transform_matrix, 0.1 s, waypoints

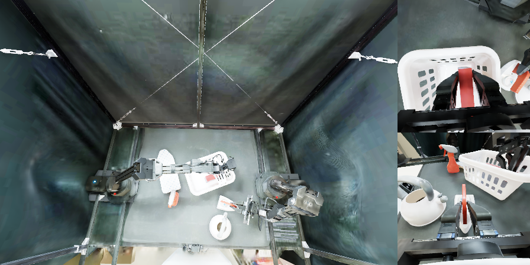R -103 -200 57, 26 92 -28, 96 -27 -1, 10. L 74 -151 80, 11 -43 -89, -94 -34 5, 30. Camera -174 11 1146, 44 -1 -90, 2 -100 2
right matrix: 0.086 0.962 0.259 -0.103 0.272 -0.273 0.923 -0.200 0.959 -0.009 -0.285 0.057; gripper: 0.010
left matrix: 0.322 -0.941 0.108 0.074 -0.836 -0.336 -0.434 -0.151 0.445 0.050 -0.894 0.080; gripper: 0.030

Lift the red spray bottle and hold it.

right matrix: 0.089 0.958 0.272 -0.103 0.272 -0.286 0.919 -0.200 0.958 -0.008 -0.286 0.057; gripper: 0.000
left matrix: 0.321 -0.942 0.097 0.074 -0.835 -0.329 -0.441 -0.151 0.447 0.060 -0.892 0.076; gripper: 0.029
